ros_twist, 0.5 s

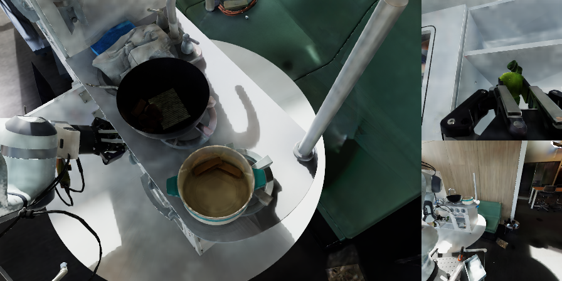R 640 256 26, 68 -34 -65, 45 89 0, 30. Camera 487 -178 805, 34 30 -89, 64 -77 -1

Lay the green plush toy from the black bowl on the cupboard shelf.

twist: {linear: {x: 0.054, y: -0.016, z: -0.020}, angular: {x: 0.00, y: 0.00, z: 0.01}}
gripper: {position: 0.000}
